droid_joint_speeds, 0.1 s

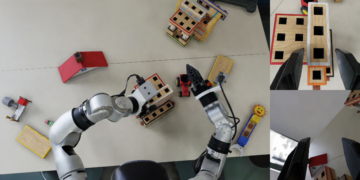R joints -23 -24 -30 -2 90 49 -8, 386 -196 174, 93 36 2, 19 -45 -87, 45. L joints -79 36 -45 -5 -100 70 23, 292 -56 146, 29 -62 -73, -88 -48 6, 44. Camera 69 12 950, 31 -2 -95, -8 -100 0

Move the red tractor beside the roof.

[0.00, 0.00, 0.00, 0.00, 0.00, 0.00, 0.00, 0.47, 0.00, 0.00, 0.00, 0.00, -0.01, 0.00, -0.01, 0.46]
